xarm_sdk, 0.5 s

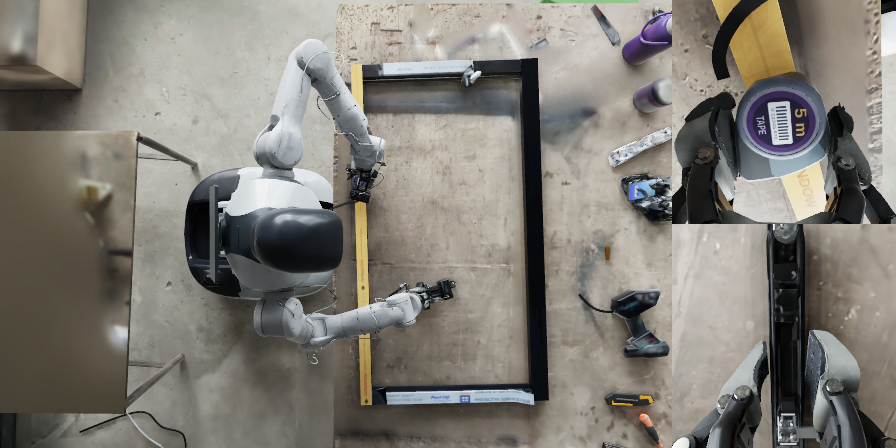R 497 -210 15, 53 17 -83, 30 -96 0, 28. L 243 191 51, -8 -32 -94, -97 23 0, 62. Camera 202 8 1964, -2 1 -100, 100 0 -2
right.set_servo_cartesian([496.7, -209.5, 15.3, -179.8, -33.4, 17.1])
right.set_gripper_position(201)
left.set_servo_cartesian([242.5, 190.7, 50.8, 179.9, -19.5, -103.5])
left.set_gripper_position(437)

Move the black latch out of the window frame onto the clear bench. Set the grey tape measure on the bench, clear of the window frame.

right.set_servo_cartesian([495.3, -215.2, 75.0, -180.2, -33.2, 17.5])
right.set_gripper_position(0)
left.set_servo_cartesian([250.1, 208.5, 106.3, 180.2, -19.4, -99.0])
left.set_gripper_position(143)
